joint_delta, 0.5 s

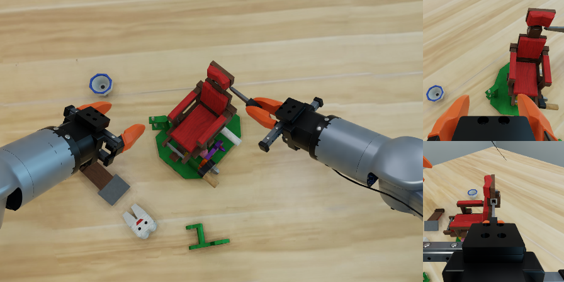R joints 40 94 -45 -20 4 0, 360 -85 208, 62 62 -49, 69 -72 -4, 12. L joints -41 90 -67 20 3 -1, 347 119 236, 57 -45 -69, -63 -78 -1, 55. Camera 138 1 756, 30 -2 -95, -8 -100 0

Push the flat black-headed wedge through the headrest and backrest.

R499524478499501502488 L500500500500500500501
